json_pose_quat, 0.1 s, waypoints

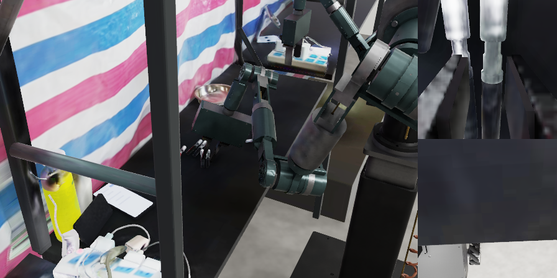R 428 -419 138, 1 1 -100, -2 -100 -2, 80. L 487 100 17, 31 13 -94, -85 -41 -34, 17. Camera -53 1131 816, 39 -75 -54, -88 -47 1
{"right": {"position": [0.428, -0.419, 0.138], "rotation": [0.008, -1.000, 0.008, -0.006], "gripper": 0.080}, "left": {"position": [0.487, 0.100, 0.017], "rotation": [0.140, -0.834, 0.524, -0.097], "gripper": 0.017}}

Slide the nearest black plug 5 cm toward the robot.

{"right": {"position": [0.428, -0.418, 0.138]}, "left": {"rotation": [0.140, -0.836, 0.523, -0.089], "gripper": 0.015}}
